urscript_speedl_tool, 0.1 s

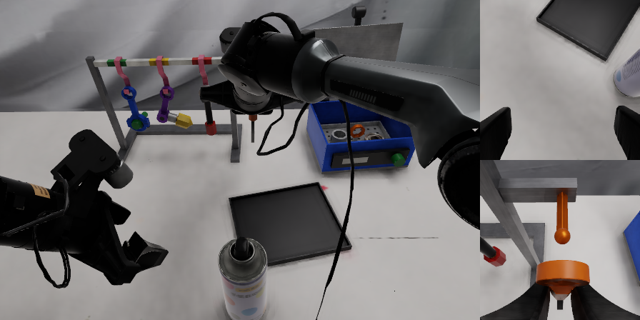R 8 321 491, 2 74 67, 100 3 -6, 16. L -151 343 238, 41 82 41, 71 0 -71, 83. Camera 480, -3 68 73, 100 5 0

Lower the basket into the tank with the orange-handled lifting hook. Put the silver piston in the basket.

speedl(in_tool([0.023, 0.003, 0.019, -0.01, 0.03, 0.01]), a=5) # right
rq_move(255) # right
speedl(in_tool([0.000, 0.000, 0.000, 0.00, 0.00, 0.00]), a=5) # left
rq_move(39) # left
